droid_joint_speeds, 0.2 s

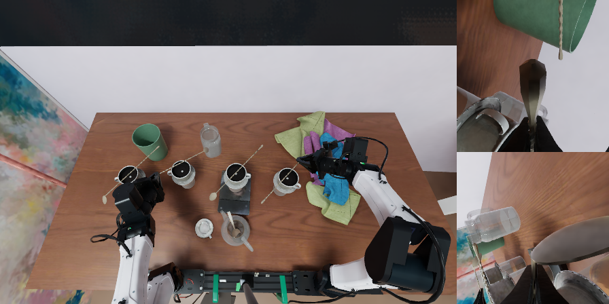R joints -11 99 64 -25 -49 42, 407 -205 159, 48 67 -57, -39 -42 -82, 3. L joints 21 62 28 6 17 -95, 334 332 175, 89 4 -46, 44 26 86, 3. Camera 72 57 848, 47 2 -88, 1 -100 -1

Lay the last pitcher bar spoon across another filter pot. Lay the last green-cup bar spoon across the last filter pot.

[0.00, -0.02, -0.02, 0.03, 0.00, 0.00, 1.00, -0.01, 0.00, 0.01, 0.01, 0.00, 0.00, 1.00]
